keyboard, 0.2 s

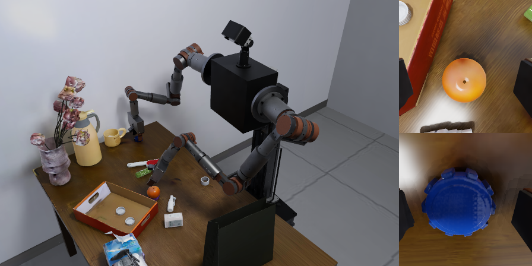R -394 1274 1831, 0 100 0, -55 0 83, 70. L -233 1174 1315, -49 86 10, 20 0 98, 72. Base. Head 0 50. Camera 1307, 0 56 83, 100 0 0

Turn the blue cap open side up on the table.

R> f2 s1 x1
